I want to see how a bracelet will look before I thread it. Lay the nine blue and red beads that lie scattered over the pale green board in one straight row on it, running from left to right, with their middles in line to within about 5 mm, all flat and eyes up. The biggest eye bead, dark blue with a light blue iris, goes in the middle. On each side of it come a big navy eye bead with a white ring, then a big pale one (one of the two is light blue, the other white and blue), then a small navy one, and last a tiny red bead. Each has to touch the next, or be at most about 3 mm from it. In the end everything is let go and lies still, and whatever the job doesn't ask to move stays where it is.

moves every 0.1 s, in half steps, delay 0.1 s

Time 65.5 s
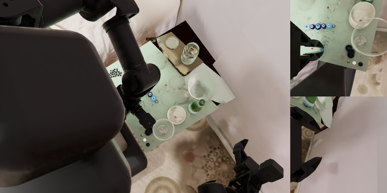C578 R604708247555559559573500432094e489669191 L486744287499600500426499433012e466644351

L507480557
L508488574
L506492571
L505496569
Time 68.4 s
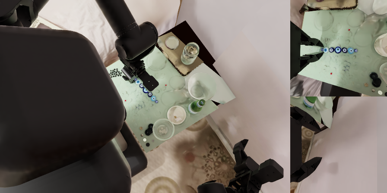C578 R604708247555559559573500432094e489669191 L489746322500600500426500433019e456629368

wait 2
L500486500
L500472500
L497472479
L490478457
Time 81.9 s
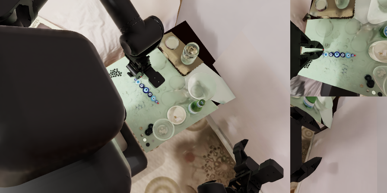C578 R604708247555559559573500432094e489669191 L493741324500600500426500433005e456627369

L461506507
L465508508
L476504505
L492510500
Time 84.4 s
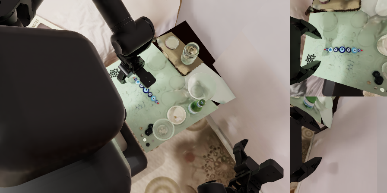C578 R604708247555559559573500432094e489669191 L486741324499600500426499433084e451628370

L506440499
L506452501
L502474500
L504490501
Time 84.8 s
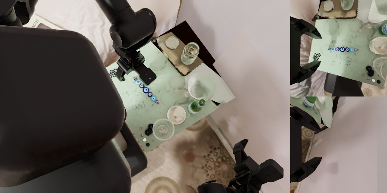C578 R604708247555559559573500432094e489669191 L486731324499600500426499433084e450623373

hold
hold
hold
hold
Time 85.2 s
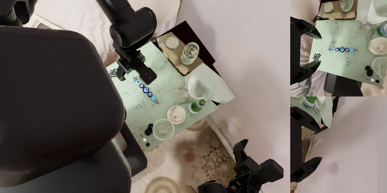C578 R604708247555559559573500432094e489669191 L486730324500600500426500433084e450623373

hold
hold
hold
hold
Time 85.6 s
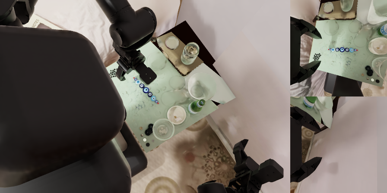C578 R604708247555559559573500432094e489669191 L486730324500600500426500433084e450623373

hold
hold
hold
hold
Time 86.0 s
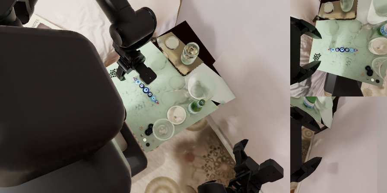C578 R604708247555559559573500432094e489669191 L486730324500600500426500433084e450623373

done
